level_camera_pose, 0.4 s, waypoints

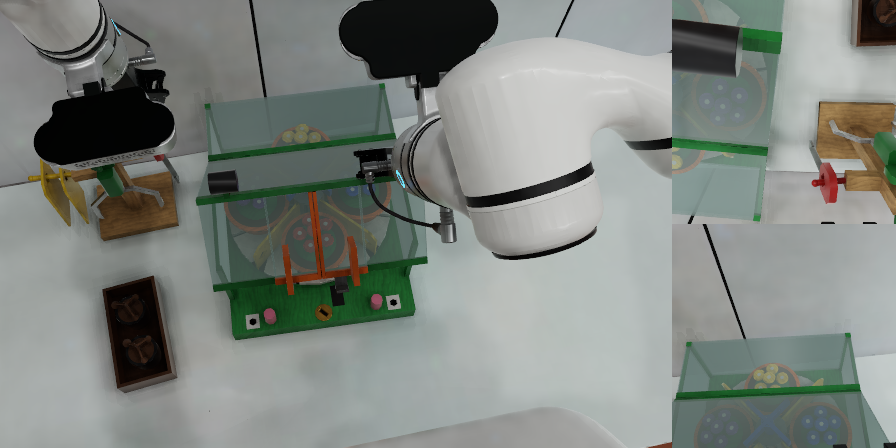R 57 525 316, -8 85 52, 99 1 14, 26. L -211 559 396, -7 95 30, -97 0 -23, 21. Camera 782, 0 90 43, 100 0 0
R514631329492585552599501514026 L447640349493595530403500477021

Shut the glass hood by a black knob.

R515642320491585552599501515019 L447640349493595530403500477020
